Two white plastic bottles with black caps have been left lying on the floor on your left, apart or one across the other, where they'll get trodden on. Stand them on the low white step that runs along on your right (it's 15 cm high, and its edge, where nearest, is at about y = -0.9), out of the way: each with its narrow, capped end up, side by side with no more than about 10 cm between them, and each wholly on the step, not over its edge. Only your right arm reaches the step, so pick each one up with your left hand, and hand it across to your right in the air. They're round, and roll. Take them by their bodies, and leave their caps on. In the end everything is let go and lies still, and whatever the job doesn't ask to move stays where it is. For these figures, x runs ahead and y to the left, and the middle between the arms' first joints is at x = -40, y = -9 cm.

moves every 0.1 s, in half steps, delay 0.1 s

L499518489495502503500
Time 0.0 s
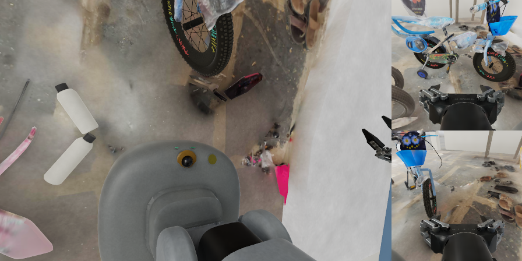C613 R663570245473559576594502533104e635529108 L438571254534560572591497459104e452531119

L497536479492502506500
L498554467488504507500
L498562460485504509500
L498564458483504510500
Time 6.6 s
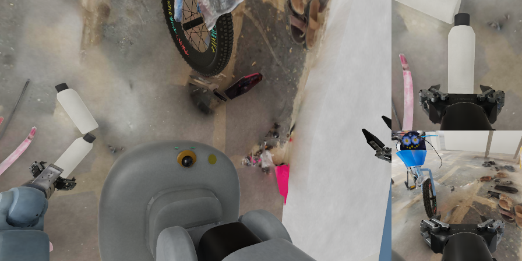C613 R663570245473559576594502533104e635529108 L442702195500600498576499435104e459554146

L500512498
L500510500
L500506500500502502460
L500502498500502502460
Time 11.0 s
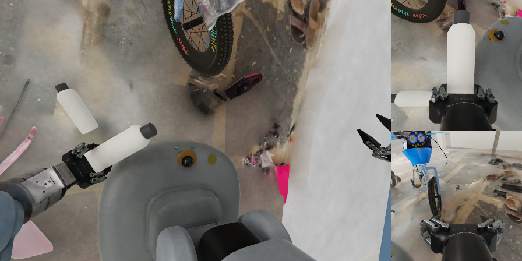C613 R658572245466562571592506539104e644520107 L490639219547588505544481412064e449540132

R463522501490486508500 L567478530508510486490
R463524501490486508500 L569480528508510484490
R460524502492484508500 L570482526508508484490
R458524502492484508500 L566486525508508486490
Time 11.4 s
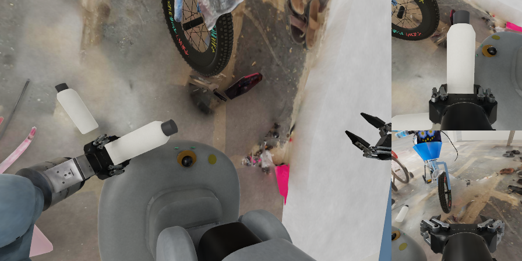C613 R650577245456564563587513548104e651518111 L503634224557582506536482409064e451544135

R456526501492484508500e537484526 L568488524506508485490
R456526501494484509500e539484526 L568488526506508485490
R457530499494486509500 L570490524508508486490
R455530499494486509500 L570492524508508486490
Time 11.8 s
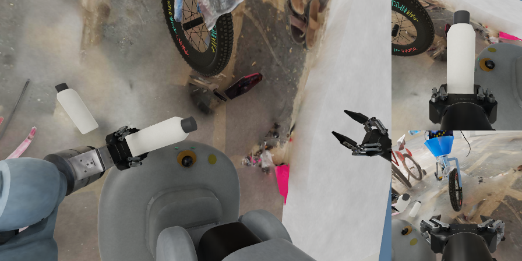C613 R641582245445564554580521556104e657516117 L516632229565576506529483406064e454548139

R451528500496486509500 L571494522508508484490
R451530500498486508500 L568494524508508484490
R449532497498488508500 L569496522508506486490
R449532497498488510500 L568494524508506486490
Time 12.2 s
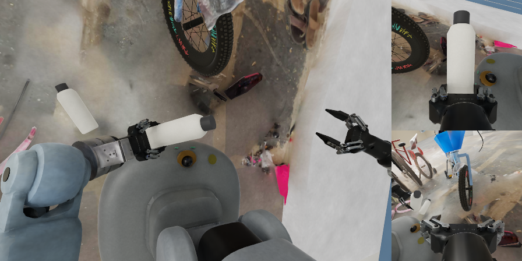C613 R632587245438562547573526563104e661517121 L529631232572569507523485404064e459553143

R448532495501488511500 L569494522508506486490e519520530
R448532493502490509500 L568496524507506487490
R447532490502492509500 L569496522507508487490
R446530492506494510500 L571494522508508486490
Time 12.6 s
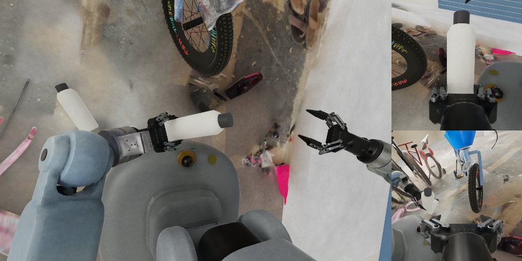C613 R620594244429557541565531569104e661521125 L544629237580560507517489402064e464557148

R445532490508496508500 L568494524510506486490
R444534486508496508500 L569494522510504486490
R442530485510498509500 L569492522507506487490
R443528487510500509500 L569490522507506487490e510514542
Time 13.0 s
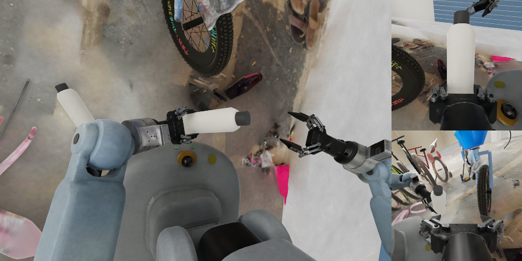C613 R608600242424550542561530574104e657526125 L558628241586551507512494401064e469561154

R465516491505500505500 L541492517506504493490e492506533
R469512494507502506500 L530494510503504495490
R464512497511502505500 L536490513504504493490
R459516490507502506500 L543486517506504491490
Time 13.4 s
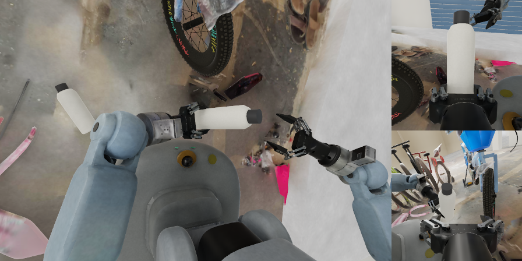C613 R599603240422544545559528575104e652530123 L566626244589546506509497400064e470563159

R478508496 L526492511503502495490e493502521
R483502504505502503500 L518494509503500497490e484498521
R482498508507502504500 L515494506503502497490
R482500506505502503500 L519490507
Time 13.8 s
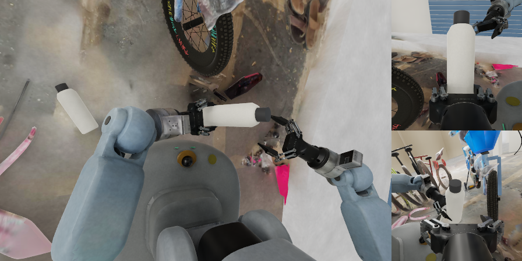C613 R595605239422541547559526576104e649532121 L571625246590543507508499400064e471563163

R486500507504502501500 L516492508503502497490
R488500505504502501500 L515492506e490500516
R488498505 L511494505e485498517
R488498505504502501500 L507496504502502499490
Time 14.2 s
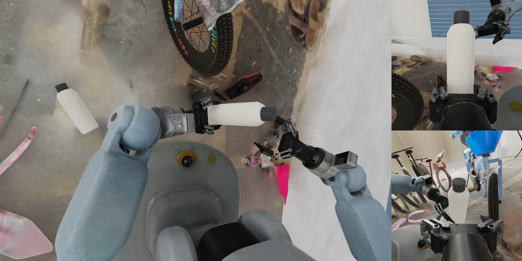C613 R591605240422538549560525576104e646534121 L575623247591540506507500400064e471564165

R488498505 L511494505
R489498503503502503500 L511494505
R493498502 L509496504
L503496505e486498513
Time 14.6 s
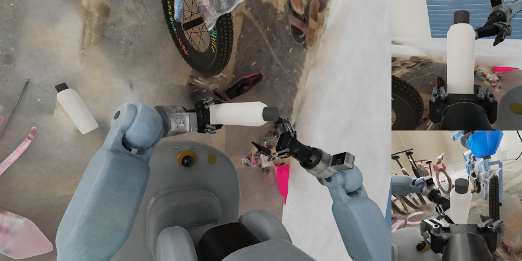C613 R589604241422536551560524576104e645535120 L576623247592540506506501400064e470564167

L501498504e487498511
hold
hold
hold
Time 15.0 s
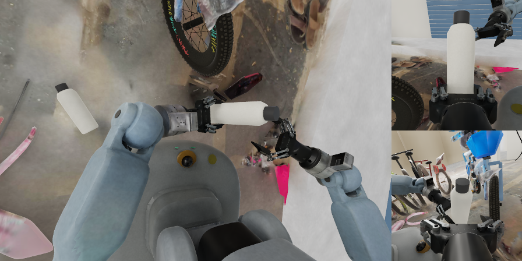C613 R589604241422536551560524576104e644535120 L577622248592540506506501400064e469563168

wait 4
R486502513
R473504524
R463502532498500501500
R465500532
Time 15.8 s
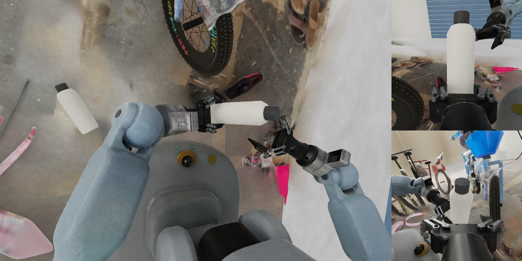C613 R586605244422536551561524576104e643537122 L577622248592540506506501400064e469563168

R468498529
R481498516
R484498513
R484500513
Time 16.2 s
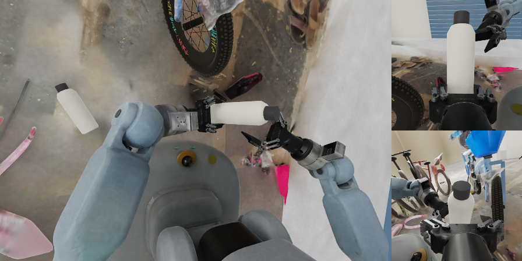C613 R581605249422536551561525575104e642541125 L577622248592540506506501400064e469563168

R482498514
R487498511
R489498510
R490500508
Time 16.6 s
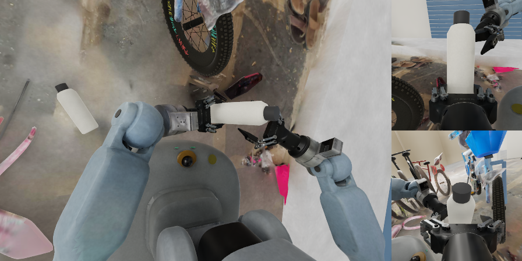C613 R578606251422536551561525575104e641543127 L577622248592540506506501400064e469563168

R490500508
R490500508
R492500506
R495500503500500500460
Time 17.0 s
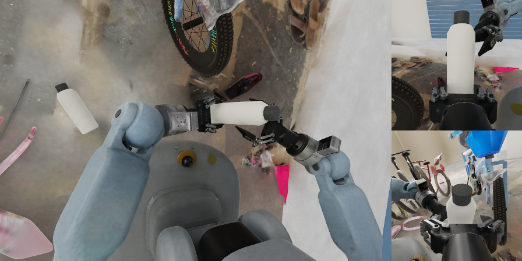C613 R576606253422536551561525575104e640544128 L577622248592540506506501400064e469563168

R500500502498500500460
R500500500498500500460
R500496502500500500460
R500496500502500500460
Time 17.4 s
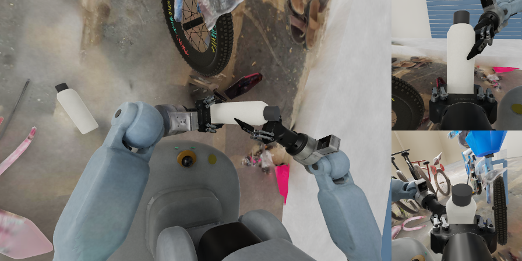C613 R576606253422536551561526575064e640544128 L577622248592540506506501400064e469563168

R500498500500500500460
R500498500500500500460
hold
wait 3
L500500500500500498540
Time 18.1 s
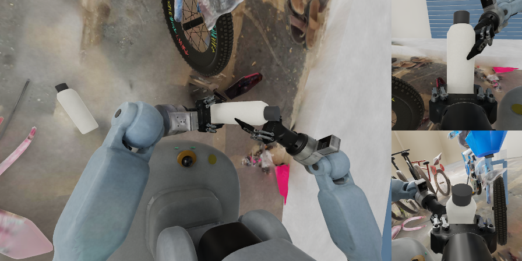C613 R576606253422536551561526575064e640544128 L577622248592539506506501400064e469563168

L498500500500500498540
L496500499500500500536
L494498500500500500519
R519508499 L485494500500500500505e479494503
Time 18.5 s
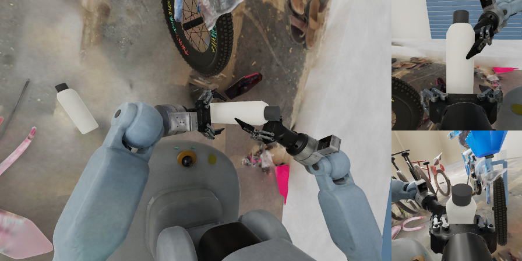C613 R576605253422536551561526575064e640544128 L577622248592539506506502400101e468563168

R538514495 L479494501e475492502
R562522491498506500490 L469494498
R570524485495510503490 L463492499502500500500
R570526479493510502490 L455496499503500503500
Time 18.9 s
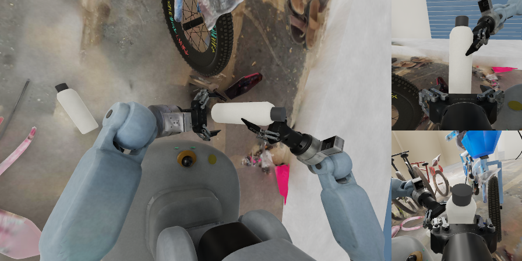C613 R584607252423535553562526574064e641543127 L572621247592539506506501400103e464562168

R570524477491516504490 L455498499507502506500
R570522477490520506490 L457500497508504508500
R567524474490520508490 L457500497508504508500
R569520474490520508490 L457502497510504511500
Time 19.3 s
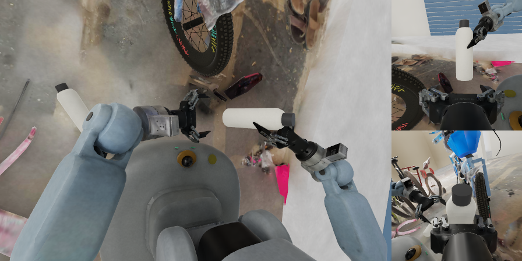C613 R598611248427535559569533565064e641539123 L563622247590544506504506400103e458559167

R571518473490522508490 L457506499511506513500
R567518472490522508490 L459504500511506513500
R565520471490520508490 L459506500511506513500
R569518472490520508490 L457508499509506515500
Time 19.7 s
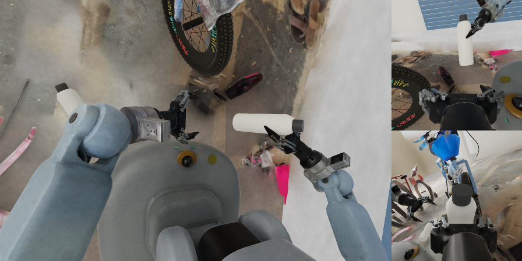C613 R612613243435535567575541552064e639537118 L555623246586552506499513401103e453556166

R569518472490522508490 L459508500509506515500
R568518470490522508490 L459508500511506515500
R568516470490520508490 L459510498511506515500
R567516472490520508490 L461510498509506513500
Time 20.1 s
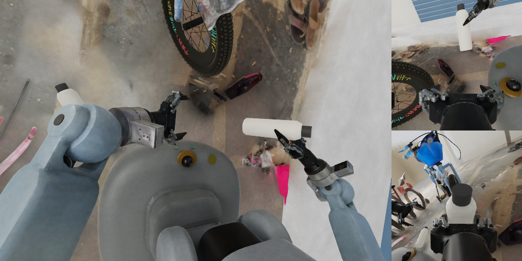C613 R625616238443536574579548537064e637535114 L547626245579561506493519402103e447553166

R568516470490522508490 L461510498509508515500
R568516468490522508490 L459512498509508515500
R568514470490520508490 L462512496509508515500e485488494
R568512470490520508490 L462514494509508515500
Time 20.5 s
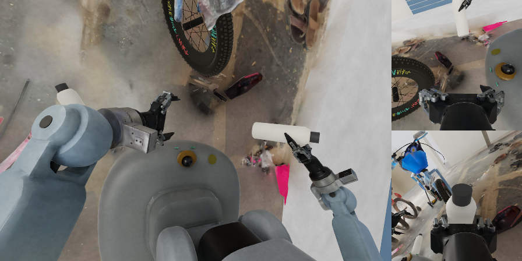C613 R638618234452537579581554524064e635533111 L539628245574568506486523404103e443551166

R568514468490522506490e480500489 L462512496509508515500
R566514467492522506490e478502488 L461512498509508515500
R566512469492524506490 L462512496507508514500
R570512468490524506490 L462514494507510514500
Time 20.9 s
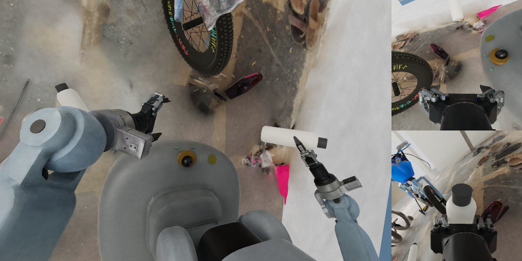C613 R653620228463540584580560507064e632532109 L530632244565576506477527406103e440548165

R568512468490522506490 L462516494507510514500
R568512470491524504490 L464514495507510514500
R568512468491526504490 L464514495506510516500
R564512467491524504490 L464514495507510514500
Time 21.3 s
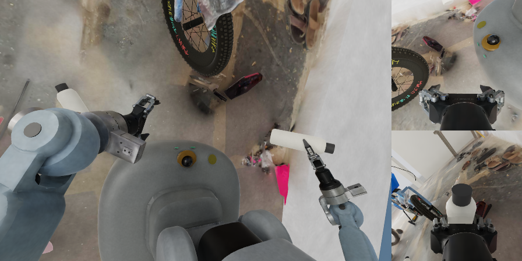C613 R667622222476544587577562490064e630531107 L522636243556583506468528410103e437545166

R568510468491524504490 L464514497505510514500
R570510468491526502490 L462516496505510514500
R566510469491526502490 L466516497505510514500
R564508469489526501490 L466516497507510514500
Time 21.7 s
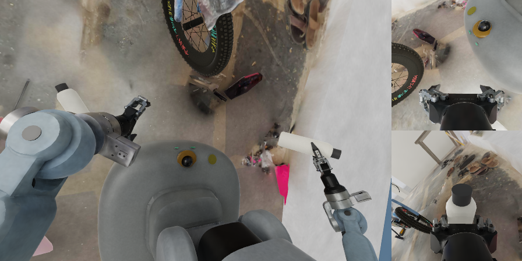C613 R681624216491549587573563472064e627531106 L514639242547588506459528413103e434543167

R566508469490526499490 L464516497507510514500
R556504473492522498490 L468514496503510511500
R558506474492524498490 L469514494503510511500
R565504473490528498490 L462518496505510514500
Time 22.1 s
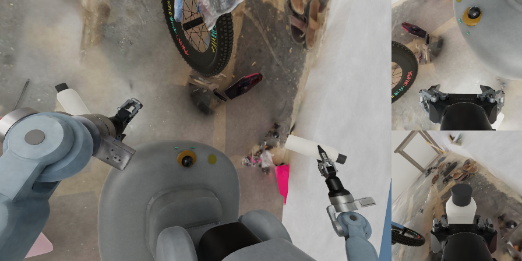C613 R692625210504554584567561458064e624531105 L508642242540591506452527417103e432541168

R553502479492524498490 L468516496503508511500
R553500480493522496490 L470516494501510511500
R562504477489528495490 L464518495503512511500
R551502480491522496490 L470514496502508509500e499498498
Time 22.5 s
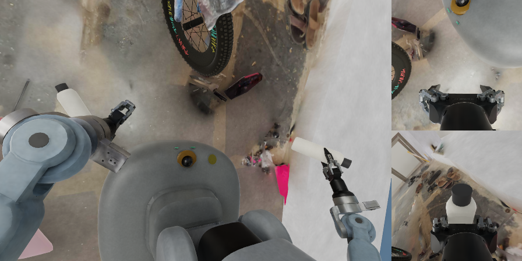C613 R706626204523560577558555440064e620533105 L501646241531595506443524422103e431540168

R548500483493520494490e502498499 L470516496501508511500e500500498
R562504475489526493490e504498501 L466520495503510511500
R544504480489520493490 L472516495502508509500
R545500485489520493490 L470516494502508509500
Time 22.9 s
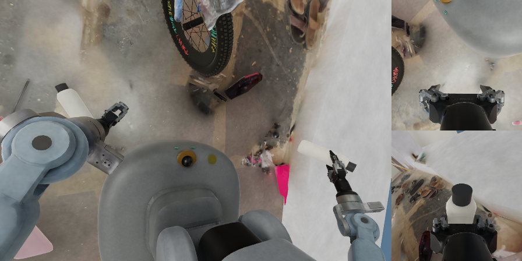C613 R718627198538564567549548427064e619534105 L494649240525597507437521426103e430539169

R557504478488526491490 L464520495501510511500
R548500483492520492490e508506508 L470516496500508508500
R546502483489518493490e514504508 L472516497502508509500
R558506474484522492490 L466520497501510511500
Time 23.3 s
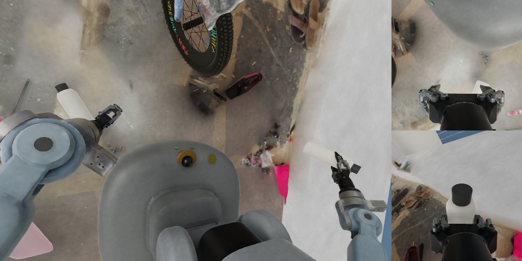C613 R728628194551566555538540417064e619537108 L489653240518598507431518430103e429538169

R550500484490518491490 L470518494500508508500
R550502484488518491490 L469518498500508508500
R561506470482524489490 L466520497502510509500
R554502483488518491490e525512523 L470518496502510507500
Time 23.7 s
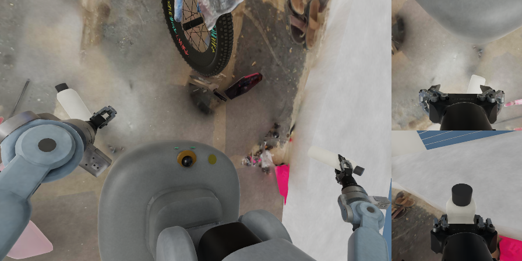C613 R739629188563567539527528408064e621540112 L482656239512599507426514434103e429538170

R554502483487516493490e531510524 L470520494500510508500
R562510468482520491490 L467524493499510510500
R558508476486518492490 L470522496500508508500
R557510478486516492490 L470524494500510508500
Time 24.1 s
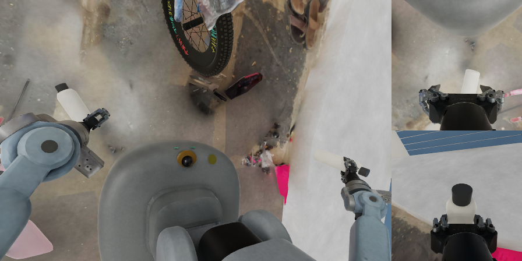C613 R750629183571566523516517403064e626544118 L476660239507599508421510440103e428537171

R564512469482518491490 L468528498500512508500
R563512473483518494490 L468530496500510508500
R558514474487514495490 L472530497500510508500
R554516475489510495490 L478530496500510506500
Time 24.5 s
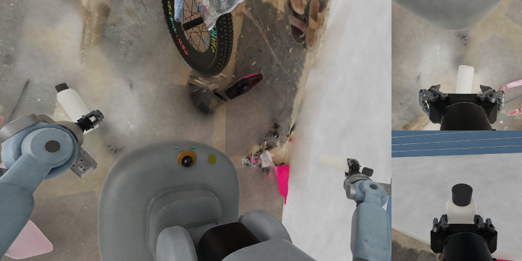C613 R762630178577564508505506400064e633547126 L470666238501600508416505446103e429538173

R544520472490508498490 L484526498500508506500
R537516478492506498490 L485522496499506506500
R527510484494504499490 L490516498
R519512490 L492514500500504502500
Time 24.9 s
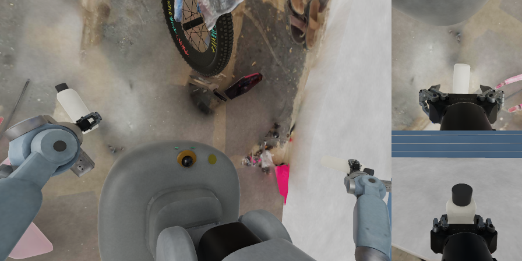C613 R770632174578562501500501400064e639548133 L467670238497600509413502450103e430539174

R514514493 L496512501
R512516493 L498512500500504502500
R510512492 L496510499
R510508494 L499508498
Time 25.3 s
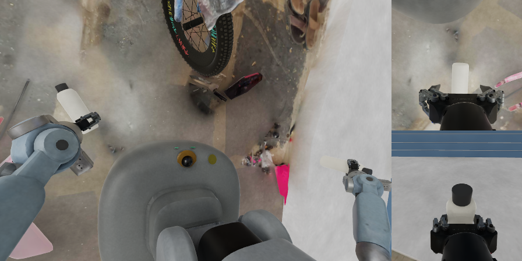C613 R773635173578562500499501400064e641548135 L465672238496600509412501452103e431540174

R509508496 L498508500500502502500
R509508496 L498508500
R509508496 L500508500498502501500
R507506496 L498506500
